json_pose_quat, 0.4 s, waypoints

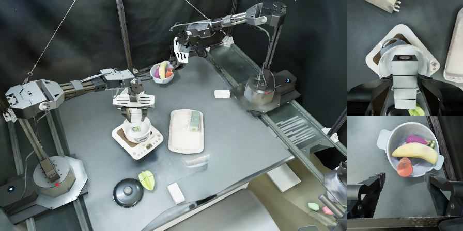R 291 -168 118, 25 21 -95, 92 -37 16, 62. L 58 115 129, 1 0 -100, -45 -89 -1, 36. Camera -617 302 1005, 55 -29 -78, -46 -89 0
{"right": {"position": [0.291, -0.168, 0.118], "rotation": [0.014, -0.811, -0.561, -0.164], "gripper": 0.062}, "left": {"position": [0.058, 0.115, 0.129], "rotation": [0.002, -0.972, 0.234, -0.003], "gripper": 0.036}}

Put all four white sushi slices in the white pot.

{"right": {"position": [0.289, -0.165, 0.102], "rotation": [0.060, -0.803, -0.568, -0.170], "gripper": 0.054}, "left": {"position": [0.058, 0.116, 0.110], "rotation": [0.002, -0.972, 0.233, -0.004], "gripper": 0.000}}
